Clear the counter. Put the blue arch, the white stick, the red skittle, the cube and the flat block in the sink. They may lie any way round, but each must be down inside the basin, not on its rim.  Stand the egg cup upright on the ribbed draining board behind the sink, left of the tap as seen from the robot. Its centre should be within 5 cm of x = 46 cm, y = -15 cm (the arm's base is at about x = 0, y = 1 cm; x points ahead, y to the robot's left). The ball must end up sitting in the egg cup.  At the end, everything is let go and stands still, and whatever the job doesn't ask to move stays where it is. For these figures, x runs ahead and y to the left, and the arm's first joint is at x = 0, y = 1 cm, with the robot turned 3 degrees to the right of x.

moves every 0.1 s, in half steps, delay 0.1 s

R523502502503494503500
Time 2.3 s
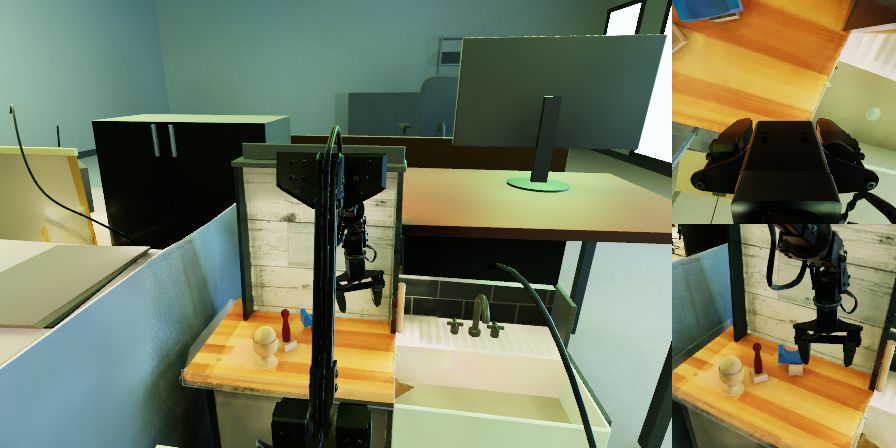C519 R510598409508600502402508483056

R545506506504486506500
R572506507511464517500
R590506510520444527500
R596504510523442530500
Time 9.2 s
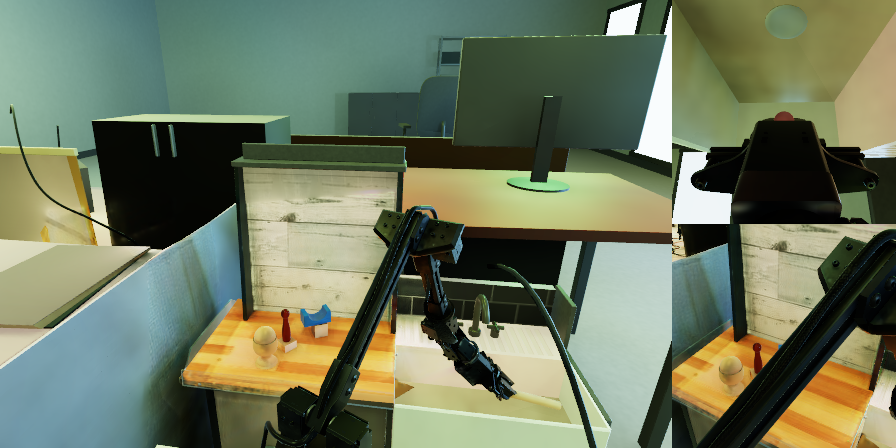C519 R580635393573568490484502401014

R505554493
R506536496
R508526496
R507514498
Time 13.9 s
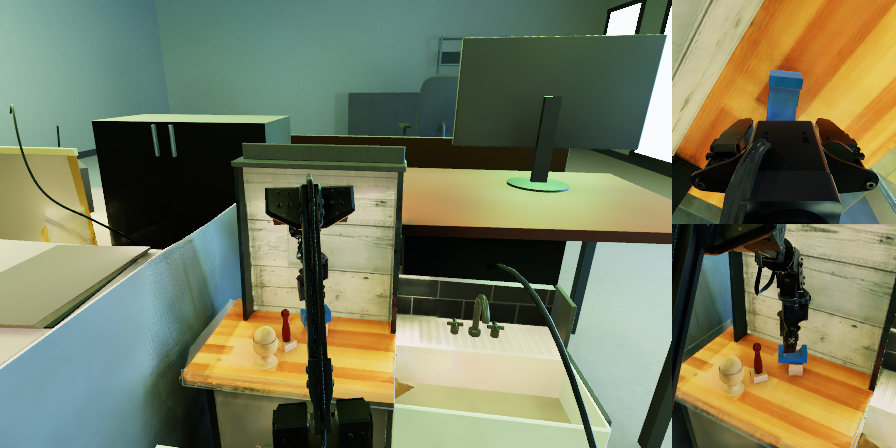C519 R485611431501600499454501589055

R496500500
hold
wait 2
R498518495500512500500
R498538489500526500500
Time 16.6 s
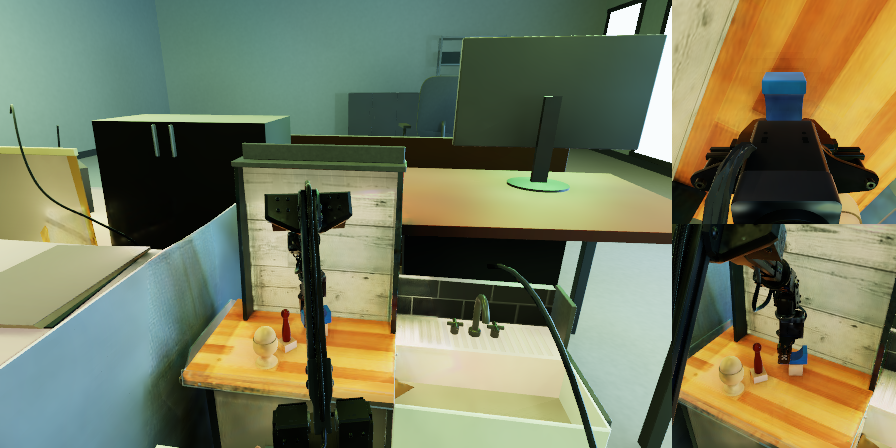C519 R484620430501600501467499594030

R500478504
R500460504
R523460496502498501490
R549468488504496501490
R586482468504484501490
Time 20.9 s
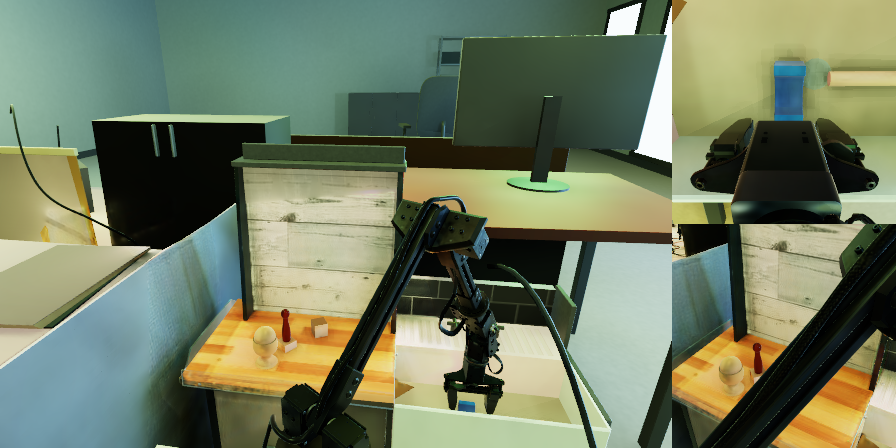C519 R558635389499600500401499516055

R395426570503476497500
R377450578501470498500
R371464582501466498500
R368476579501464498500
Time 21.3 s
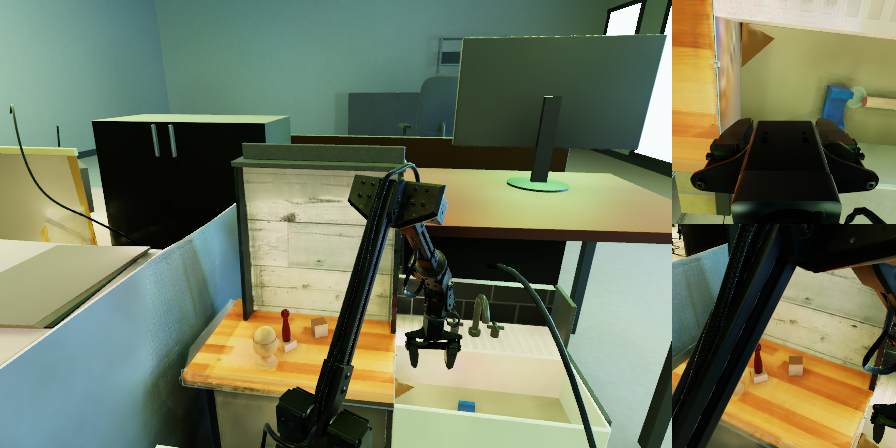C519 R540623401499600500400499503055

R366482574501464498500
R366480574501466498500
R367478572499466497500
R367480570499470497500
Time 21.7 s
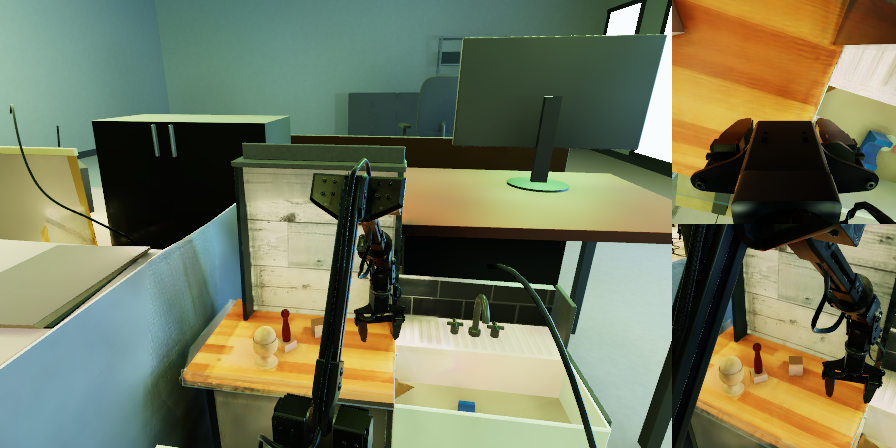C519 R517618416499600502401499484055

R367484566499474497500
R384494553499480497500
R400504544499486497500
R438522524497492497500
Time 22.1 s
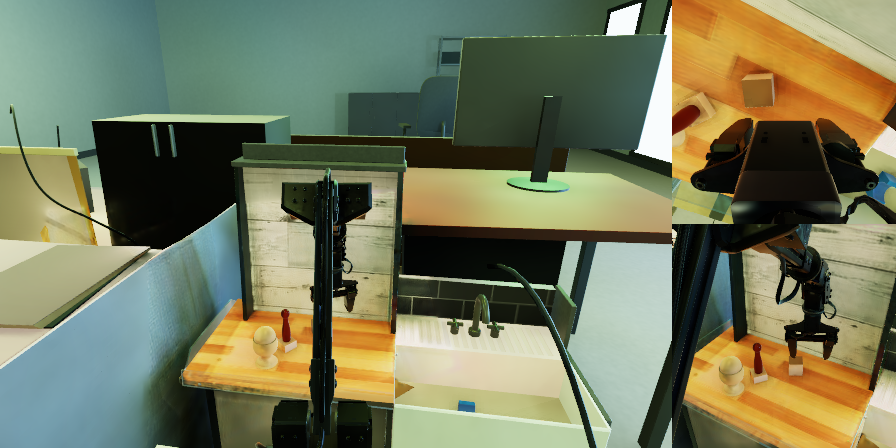C519 R496613429499600503404500471055

R468536512
R487528500
R494512498
R494504498
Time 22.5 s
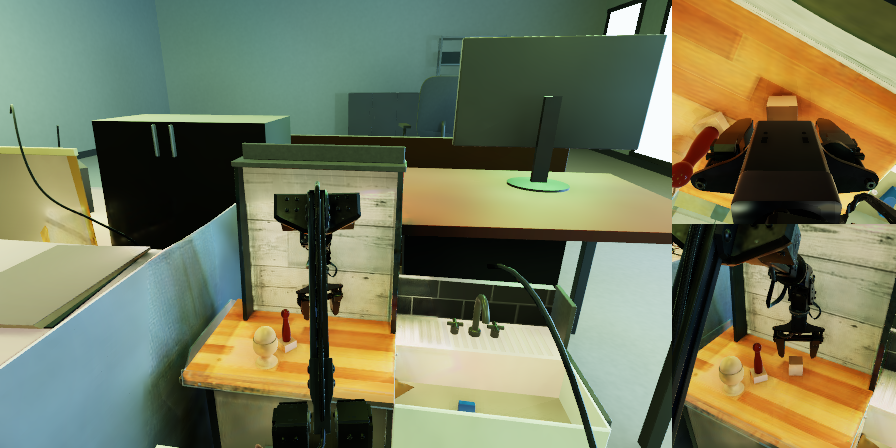C519 R490618432499600501405499468055

R496502500
R494502498
R494500498
R496502499
hold
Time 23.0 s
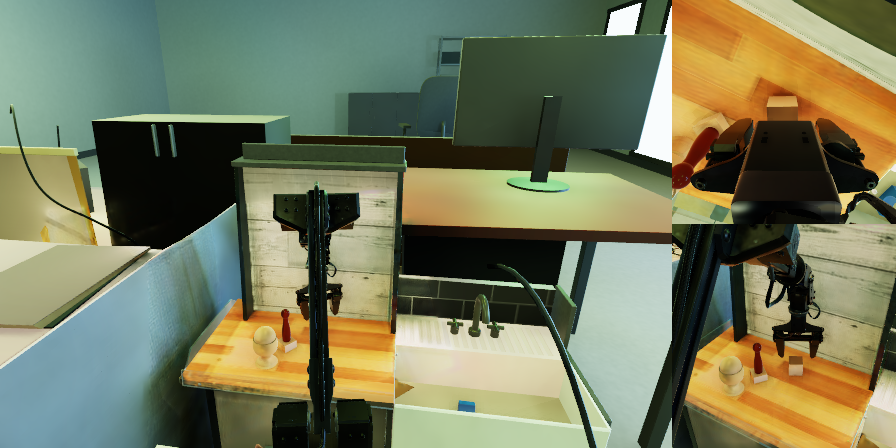C519 R490618432500600501405500468055

hold
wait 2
R500518496
R500536494500498500500
R500538494
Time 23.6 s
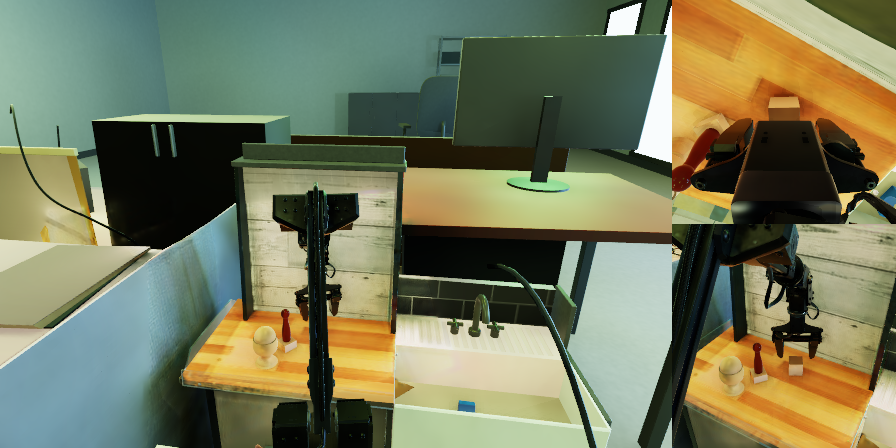C519 R490619432500600501405500468055

R501538492
R500532494
R500524494
R500514496
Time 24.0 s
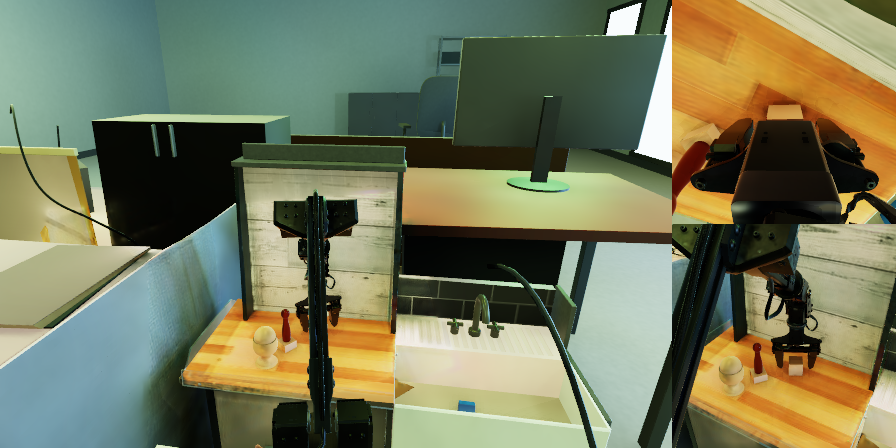C519 R490625431500600501405500468055

R500506496
hold
R501502496
R501502496
R501504498
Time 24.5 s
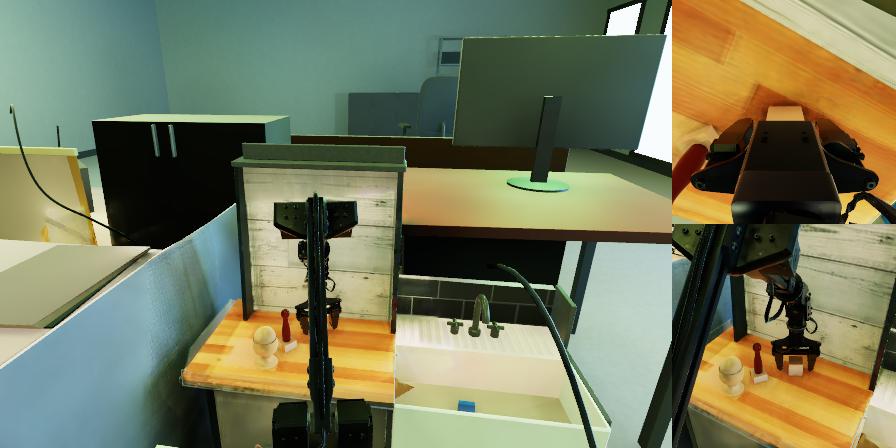C519 R490626431500600501405500468055

hold
hold
R500500500500500500460
R500500500500500500460
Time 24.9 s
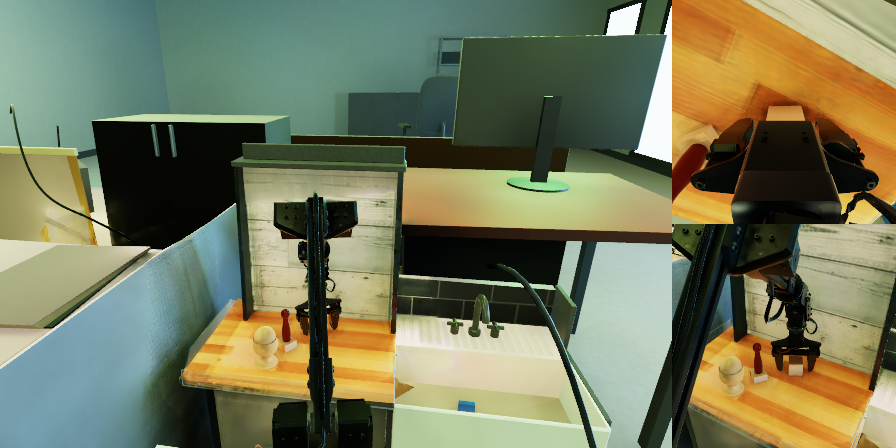C519 R490626431500600501405500468048

R501500498500500500460
R501500498500500500472
R499502497499500502472
R501500498500500500472
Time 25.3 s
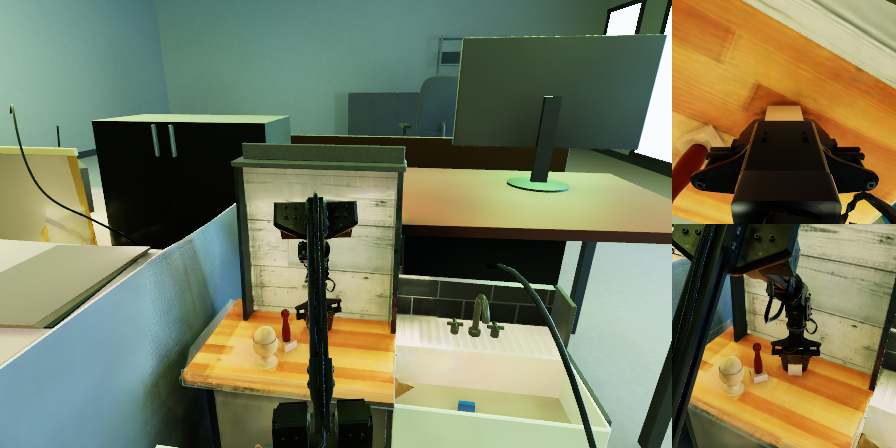C519 R490626431500600501405500468029

R500482500
R500466500
R519460494
R540458489
R576470468502510501490
R603484451502520501490
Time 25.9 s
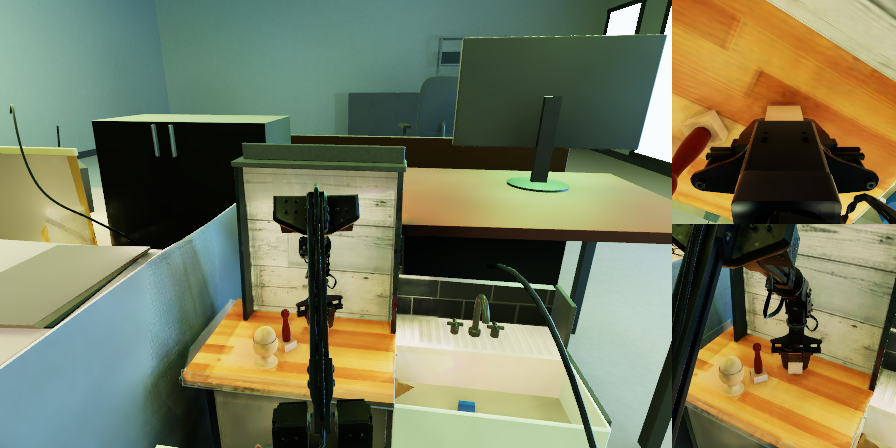C519 R492623428500600499406500466029

R628492441502530501490
R637490442504536501490
R642490446502540501490
R646492452502544501490
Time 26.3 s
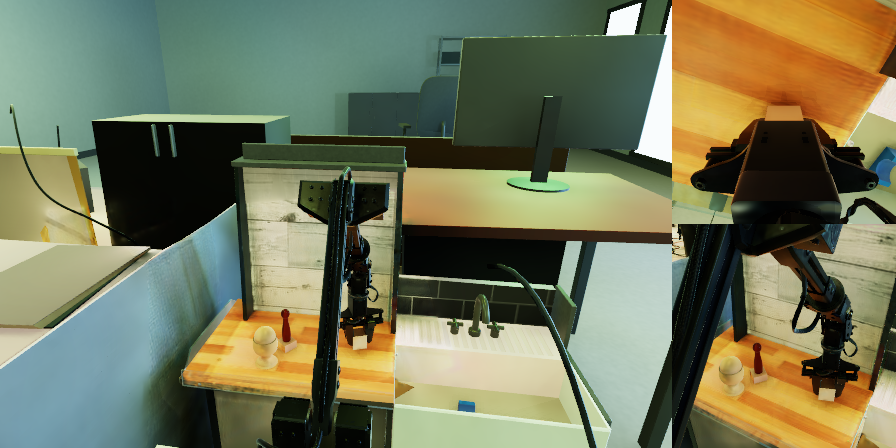C519 R513623415500600497402500482029

R642510463504540500490
R637526465504538500490
R607564471502532501490
R580596480501528503490
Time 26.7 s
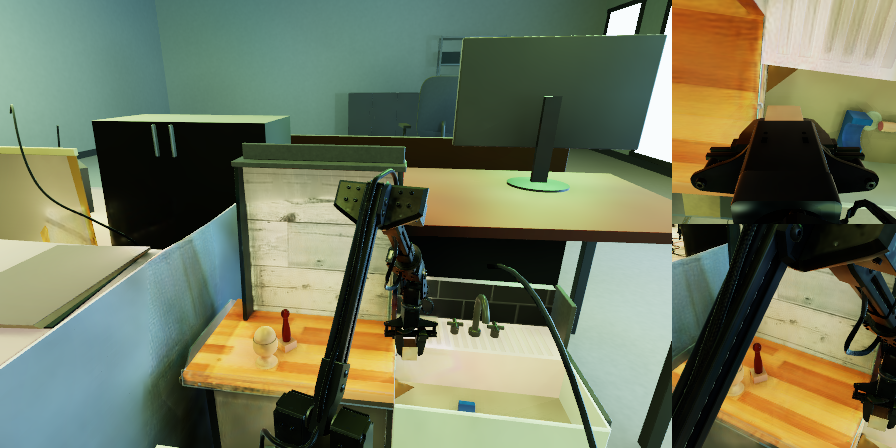C519 R537626409501600500400501505029

R545598482497518503490
R521586489497510501490
R510562495
R507546498
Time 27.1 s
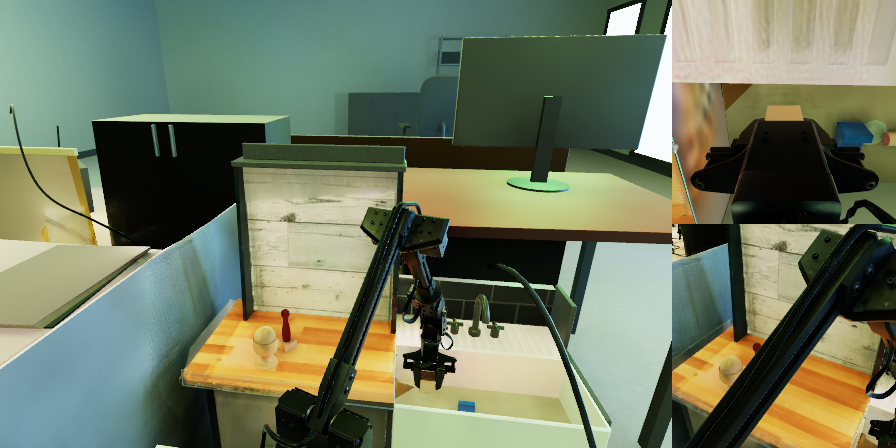C519 R544643407500600499401501514029

R508530501
R508522501
R510510502
R509502503
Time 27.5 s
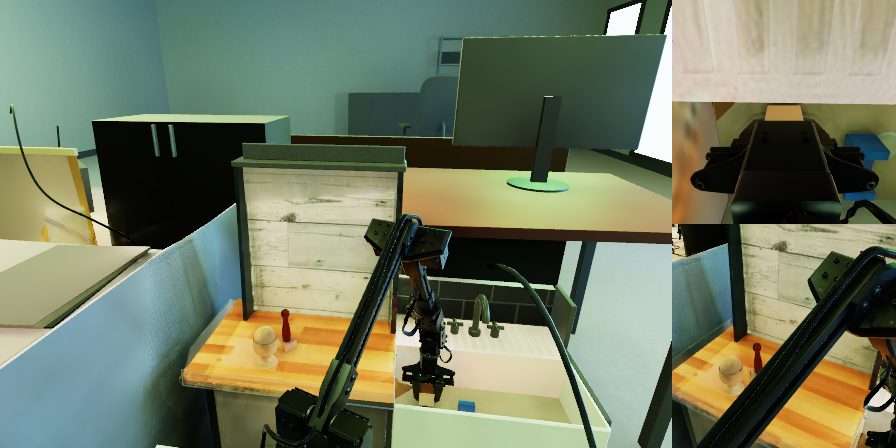C519 R544649406500600498401500514029

R509498503
R509498503
R509498503
R508498503
R506498502
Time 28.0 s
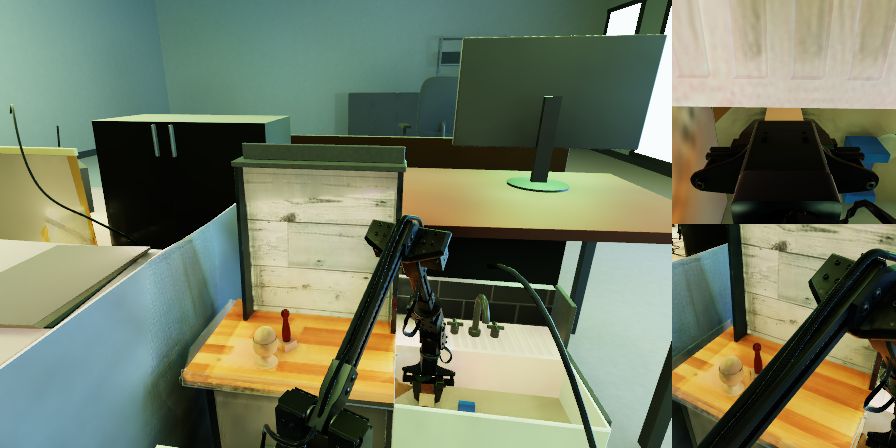C519 R544649407500600499401501514029

R506498502
R504498501
hold
hold
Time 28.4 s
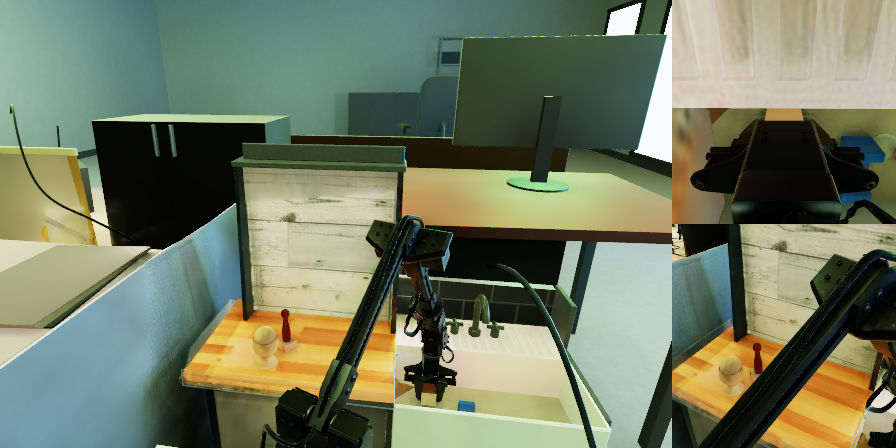C519 R545649407501600499401501515029

R499498502502500501528
R500500500499500502528
R499482497500500500523
R500464496500500500505
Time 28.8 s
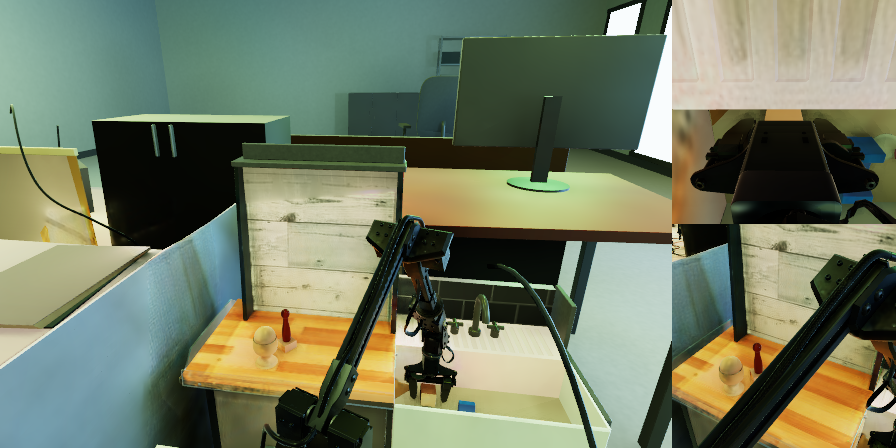C519 R545649407500600500401500516052

R489438500
R484410509
R459384513
R441370516503496499500
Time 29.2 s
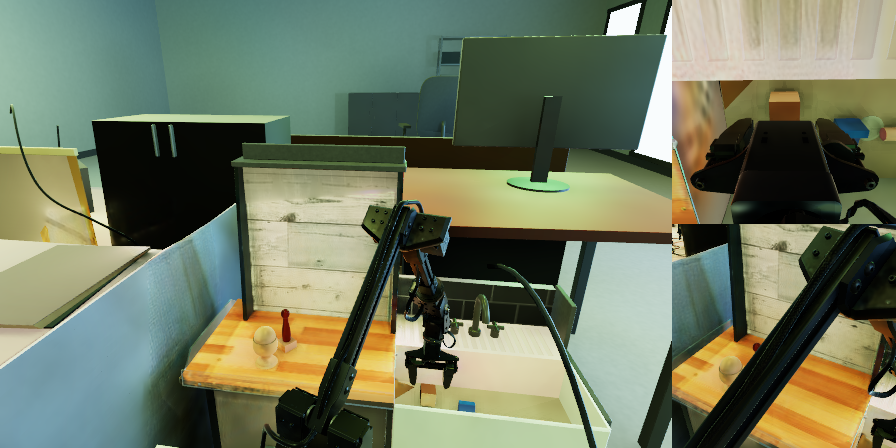C519 R544638406500600499402500518055

R404382524503492497500
R376402529503492497500
R355426528502488501500
R347440529501486498500
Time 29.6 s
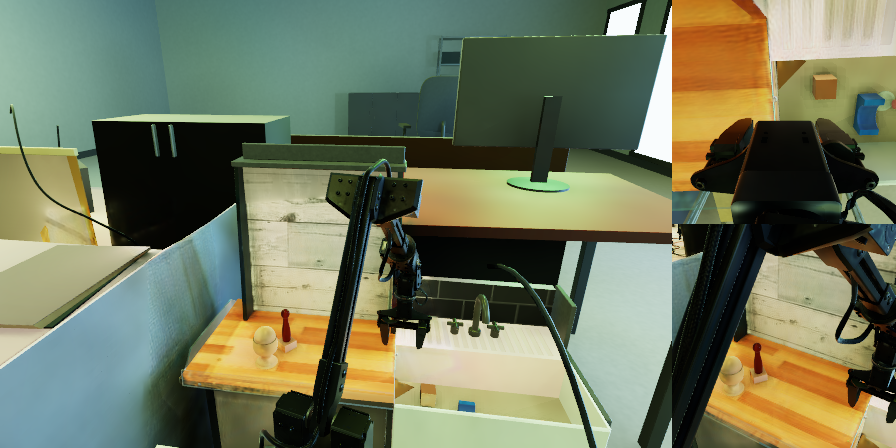C519 R528617410500600501402500520055

R343446527501486498500
R338446528500484500500
R342450525501486498500
R344456523503486499500
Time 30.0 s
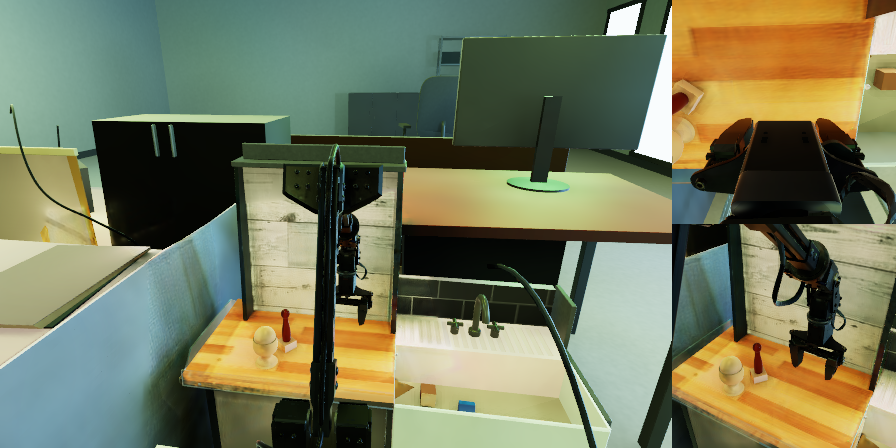C519 R500608415499600499402499518055

R361466517503486499500
R378472512501488498500
R422502503499490497500
R458526499501492498500
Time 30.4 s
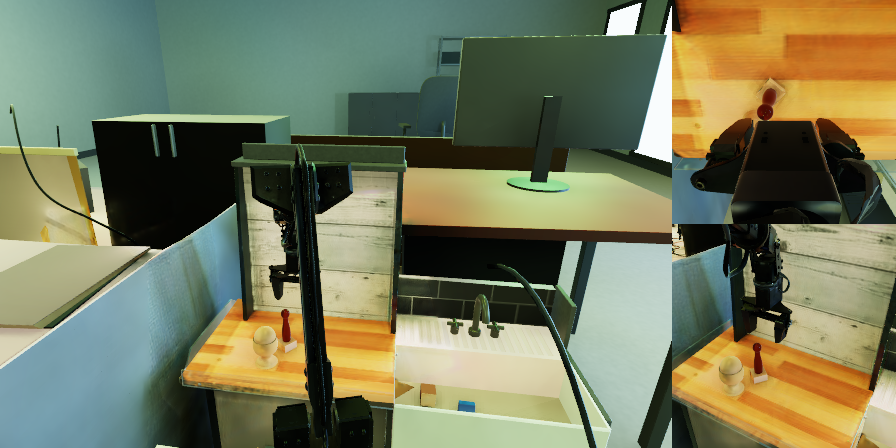C519 R477600420498600502401498514055

R483526494
R495514496
R498506495
R498506495
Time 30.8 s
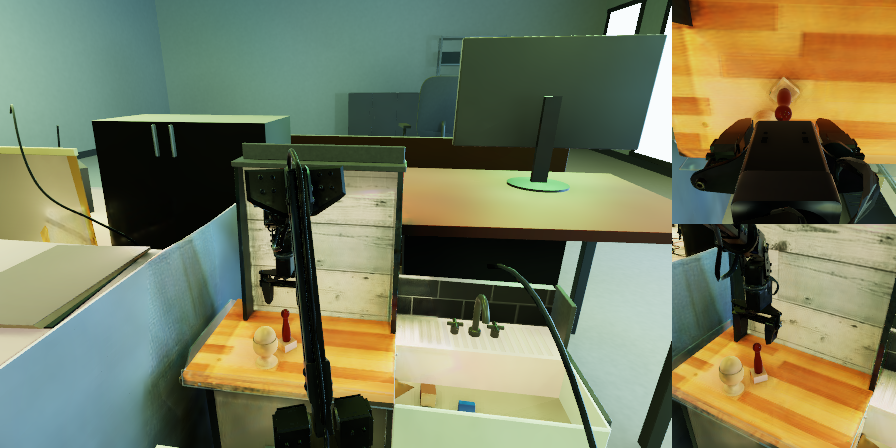C519 R474603420498600501401498513055

R498504495
R498504495
R497504497
R497504497
R497502497
hold
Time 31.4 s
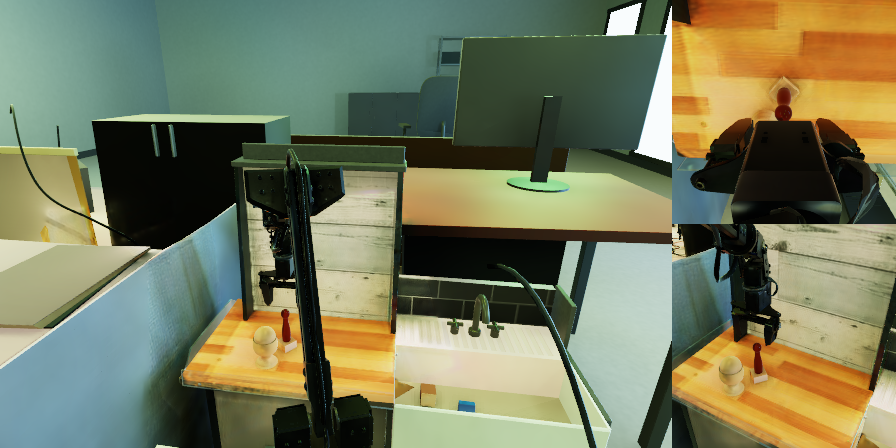C519 R474603419499600501401499512055

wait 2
R500516500
R502534501
R503544499
R501542496
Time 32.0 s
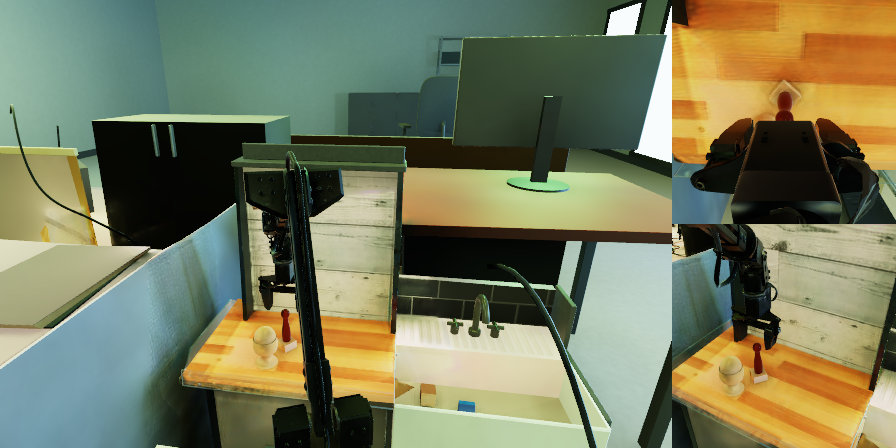C519 R473607420499600502401499512055

R501534496
R501526498
R501514498
R501504498
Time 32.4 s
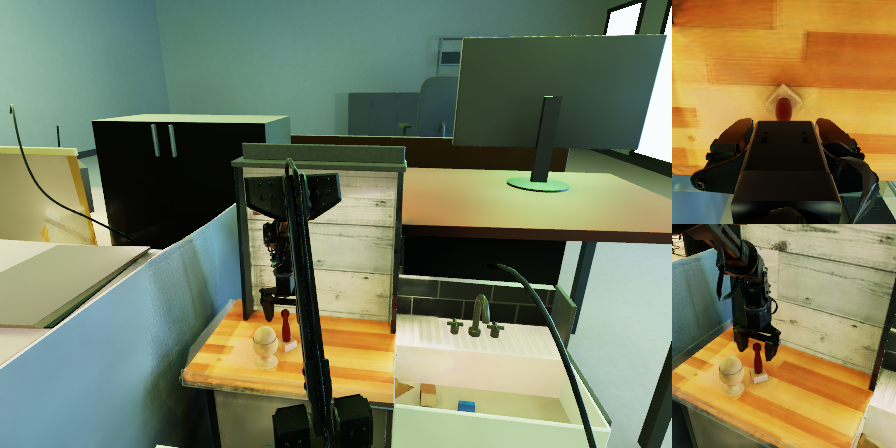C519 R474613420500600501401499512055

hold
hold
R500500500500500500460
R500500500498500499460
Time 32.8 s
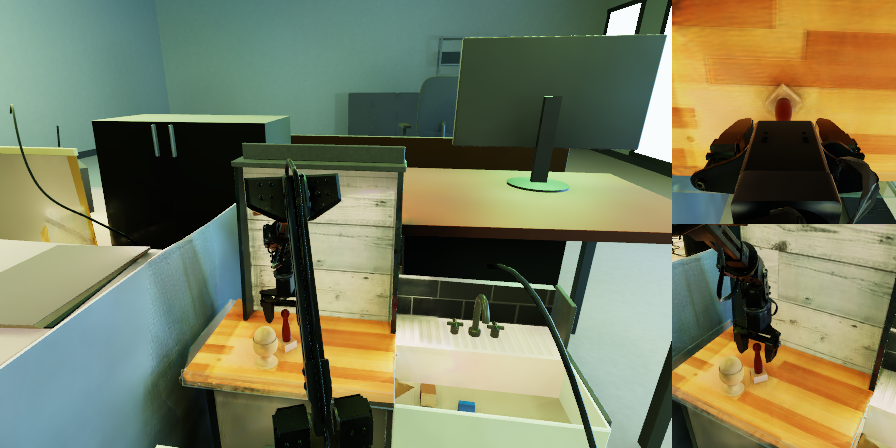C519 R474613419500600501401500512048

R500500500500500500460
R502500501500500500478
R500500500500500500484
R500500500500500500484
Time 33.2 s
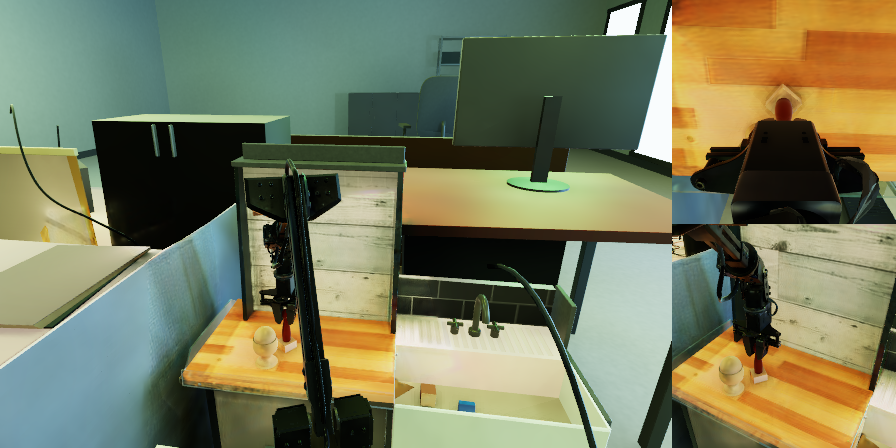C519 R474613419500600501401500512016

R500500500498500499484
R499480502
R499464504
R521460495
R540464489
R577476475
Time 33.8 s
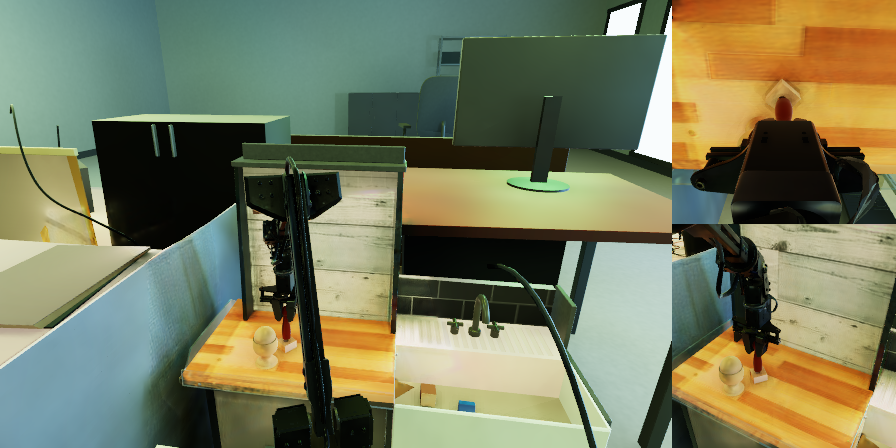C519 R474610418500600499401500512016

R608490463
R630494454504508501490
R638494451504510501490
R639494447504512501490
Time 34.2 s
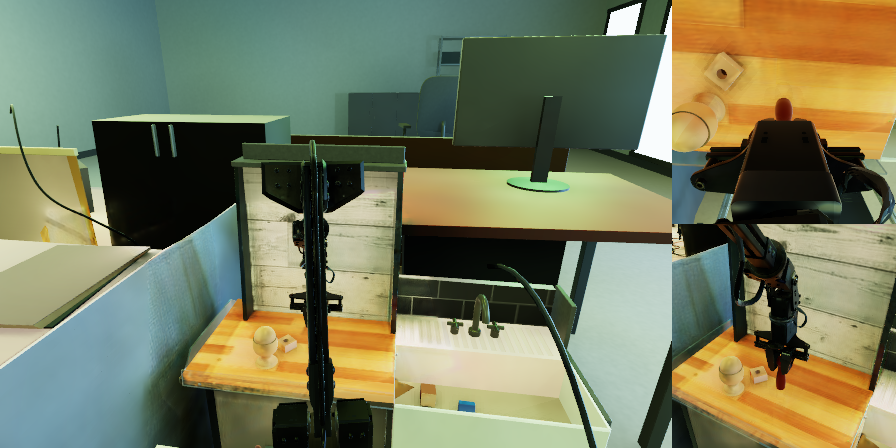C519 R493610409501600497400501509016

R639496447504512501490
R638498444504512501490
R639500443504514501490
R633522440504514501490
